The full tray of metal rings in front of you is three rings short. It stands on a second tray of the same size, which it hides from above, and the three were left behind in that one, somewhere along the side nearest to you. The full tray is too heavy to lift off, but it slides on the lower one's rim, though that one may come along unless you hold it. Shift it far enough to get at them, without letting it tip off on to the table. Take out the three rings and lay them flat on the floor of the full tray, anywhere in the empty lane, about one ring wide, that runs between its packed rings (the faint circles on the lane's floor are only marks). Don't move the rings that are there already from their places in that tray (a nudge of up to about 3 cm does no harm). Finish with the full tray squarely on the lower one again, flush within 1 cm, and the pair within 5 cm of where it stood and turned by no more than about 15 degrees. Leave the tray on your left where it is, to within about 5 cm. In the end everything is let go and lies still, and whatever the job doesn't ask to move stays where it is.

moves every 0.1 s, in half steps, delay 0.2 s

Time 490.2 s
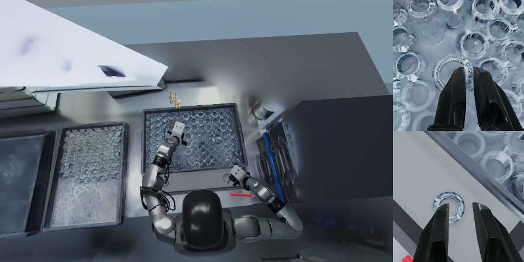C569 R546752287454578542567499575022e589699233 L484745342528572563592498462008e458701273

L506478513506502499493
L506478511506502499493
L508478512508502499493
L508478512508502501493
L506480511506500501493
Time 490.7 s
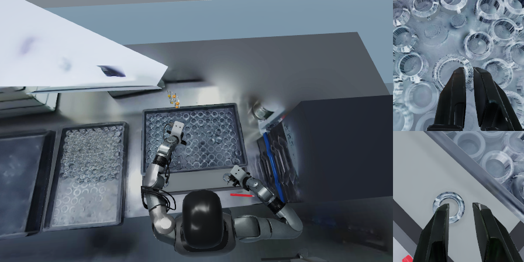C569 R546752287454578542567499575022e589699233 L484746342528572563592498462008e459701274

L502482511
L504482511
L506480511
L506478511506502499493
L506478511506502499493
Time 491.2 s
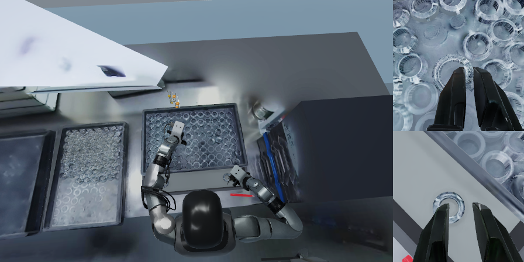C569 R546752287454578542567499575022e589699233 L484746342527572563593498462008e459701274

L506478511506502499493
L504478511506502499493
L504478511506502499493
L504478511506500501493
L504478513506500501493
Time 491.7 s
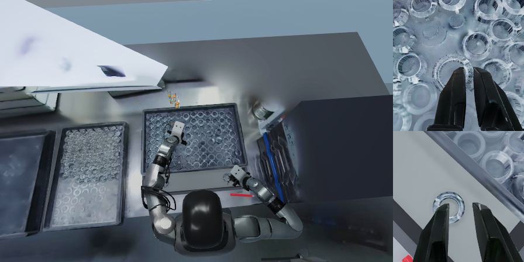C569 R546752287454578542567499575022e589699233 L484746342528572563592498462008e459701274

R499510504 L504488515506500501493
R497520508 L506500515506500499493
R495530507 L507506517508502499493
R495536505 L503510517506502501493
R495536503 L502510514
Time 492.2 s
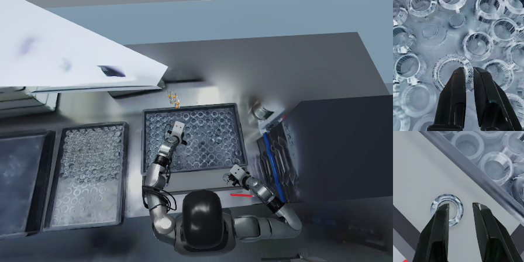C569 R546754288454578543567499574022e588701234 L485748343528572564592498462008e460702274

R496536501 L500506514
R496532499 L504498515508500501493
R498528498 L504498513506502501493
R498524498 L504492513506502501514
R496520499 L503490509504502501512
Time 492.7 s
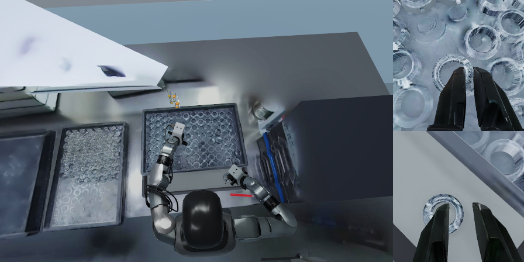C569 R545761289454578543568499574022e587705234 L485752344528571564593498462008e462703274

R496518497 L501460504504502503509
R496516497 L504428503
R496510497500496500478 L496412485500504502500
R496506497500498500478 L501412470498510500500
R500506498498498498488 L500424462498512500500
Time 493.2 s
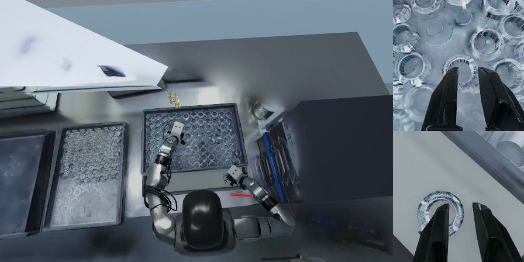C569 R545764289453577543567500574012e586706234 L482746343526572564592500462019e458701273

R501506496498500498488 L499446449498514500500
R501506496498500498488 L490468437498514500500
R501506496 L484480428496514499500
R501506496 L498478455500510498500
R501486496 L499478455500510498500e470504473
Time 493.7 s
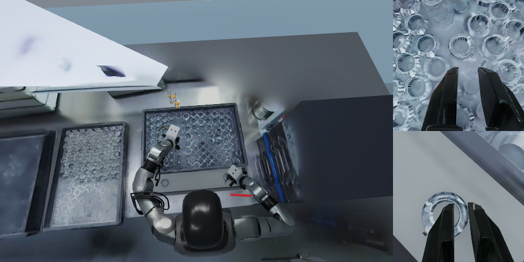C569 R545764289453577543567499575012e586706235 L477739330529576558589501455019e446699267

R501468496 L491484446500512498500
R497450495 L477482435500512500500
R490460500 L490476462502510498500
R492450499 L499480457500512498500
R494436501 L487486447498510500500
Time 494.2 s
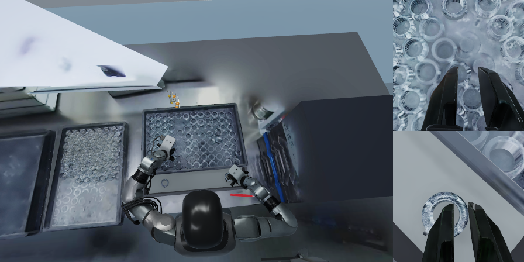C569 R546758289455578542567499574012e587703235 L472739317531579553586501448019e437699258

R494418501 L475488431498512502500
R490444500 L493484458502510498500
R479450507 L493484460503510496500
R465450516500502502490 L488486451501510496500
R456440521500504502490 L473490434500510502500
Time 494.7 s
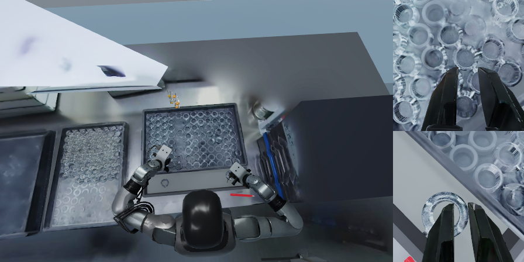C569 R545746290455578543567499574012e589698237 L468740304534582547582499442019e431694248

R472466507 L492484462502510498500
R462490508494504499490 L497490469505510497500
R447500524496506499490 L492500462503510496500
R430502533494506499490 L478510448500510502500
R461514516490504496490 L490496476506508501500
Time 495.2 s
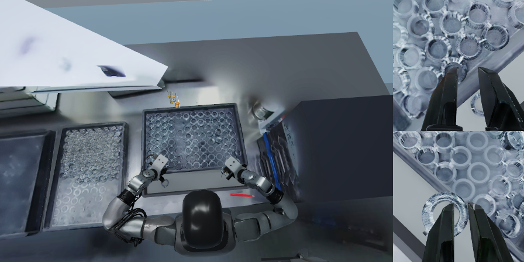C569 R534736297454575547570497572012e585700248 L462743290535585540579497438019e428686239

R463516516491506494490e470502546 L498504486506508499500
R453512526497508495490e463500551 L493518483504508501500
R427504536498506502490 L482530473499508504500
R452510520496504501490 L487518484502506502500
R456508523496504499490 L490514490
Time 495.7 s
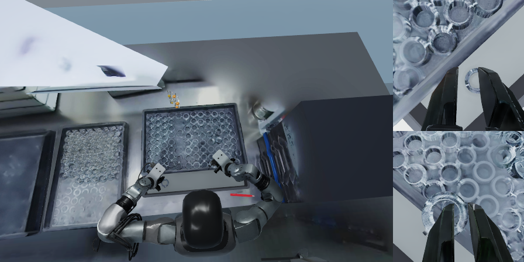C569 R522737303457577547573499569012e576703262 L460746282536585538575497434019e429679234

R446502531498506498490 L488514490
R424498540500506500490 L486520485
R455502529 L487512494
R455502529500506498490 L492504501
R447498538502506498490 L493498505
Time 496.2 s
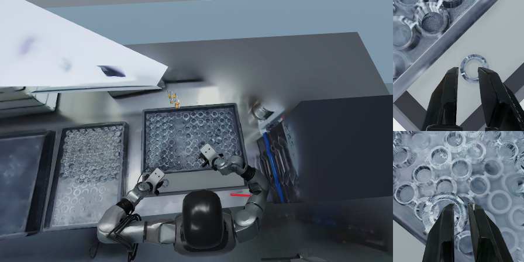C569 R510739309459578547576501565012e564705271 L459750278538585537574496433019e429677233

R425496546502506500490 L491498505
R456498535502506498490 L491498505
R456504533503506496490 L491498505
R447506538505506497490 L491498505
R434506540504504499490 L491498505
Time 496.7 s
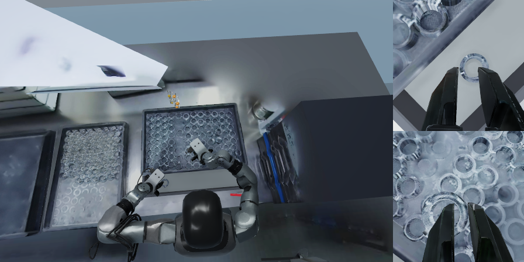C569 R501740315463579548579500561012e552703276 L459750279538585537574497433019e429677233

R449510538504504499490 L491498505
R462512534 L495500503
R463508526
R468504521507498497490
R477498516507498497490
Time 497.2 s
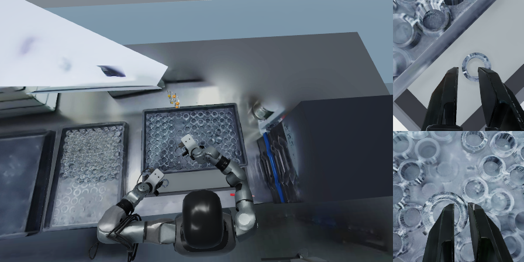C569 R490744322464579549581501558012e541701278 L458750279537585538574498433019e429677233

R479496515506498499490
R480494513506496499490
R476494512506496499490
R478494512506496499490
R478494512506496499490
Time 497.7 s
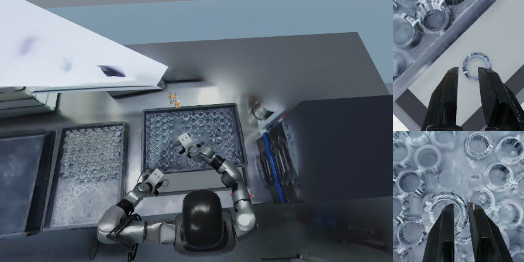C569 R487746324464579549582501558012e536700278 L458750279537585538574498433019e429677233

R480492511507496497490
R485488508507496497490
R491488507507496497490
R491486505506496499490
R491486505506496499490
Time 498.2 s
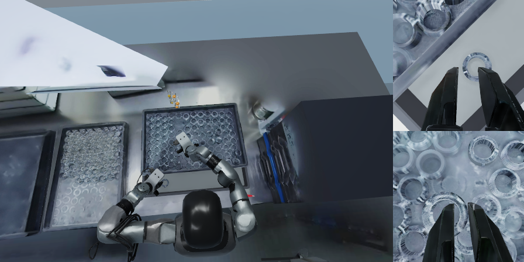C569 R485747325465580549582501557012e533699277 L458750279537585538574498433019e429677233

R491486505506496499490
R491486505506494499490
R491486505506494499490
R491486505507496497490
R489486504507496497490
R489486504507496497490
R489484504506496499490
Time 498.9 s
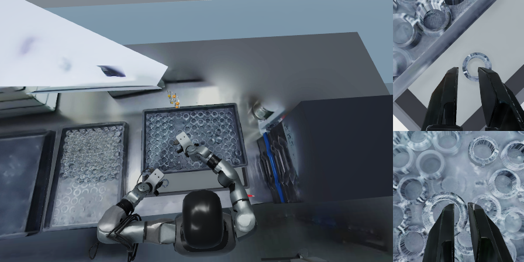C569 R485748325464580549582502557012e533699277 L458750279537585538574498433019e429677233

R489484504506494499490
R489484504506494499490
R487496504509496497490 L502508502
R487508506509496497490 L503518505
R485516506509496497490 L503528507
